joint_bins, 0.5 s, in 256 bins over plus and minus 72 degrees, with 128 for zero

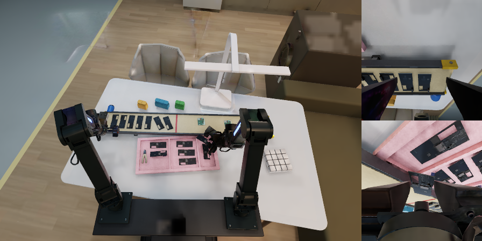R joints 0 125 43 21 -30 -47, 357 -158 79, 37 51 -78, -81 58 0, 36. L joints 24 120 57 -3 11 23, 380 408 116, 42 1 -91, -1 100 0, 80. Camera -151 -13 1073, 55 2 -84, 4 -100 0

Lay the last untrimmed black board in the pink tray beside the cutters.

168 134 137 124 130 127 67 128 128 128 128 128 128 245
